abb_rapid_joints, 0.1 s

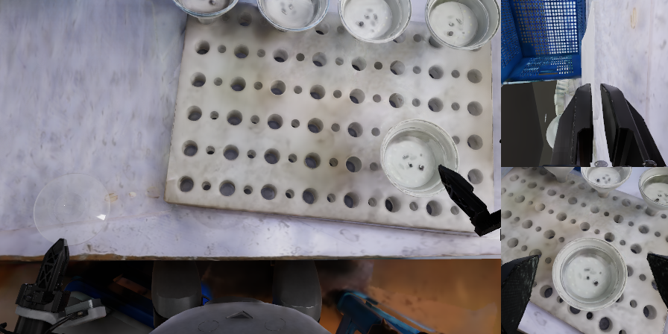R joints 23 -78 -73 -22 75 82 33, 228 -281 251, 74 30 -60, 37 -93 -2, 82. L joints 56 53 1 -2 56 -15 55, 131 272 59, 97 -21 -12, -11 4 -99, 7. Camera 143 5 701, 17 -4 -98, -1 -100 4
T_ROB_R: MoveAbsJ [22.7,-77.5,-72.7,-22.4,75.0,81.6,32.9], vmax, fine, tool0;
T_ROB_R: g_MoveTo 81.8;
T_ROB_L: MoveAbsJ [55.7,53.0,0.8,-2.3,55.9,-15.1,55.4], vmax, fine, tool0;
T_ROB_L: g_MoveTo 7.2;

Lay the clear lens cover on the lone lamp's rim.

T_ROB_L: MoveAbsJ [55.3,63.4,5.6,-9.9,51.5,-19.5,49.1], vmax, fine, tool0;
T_ROB_L: g_MoveTo 0.0;
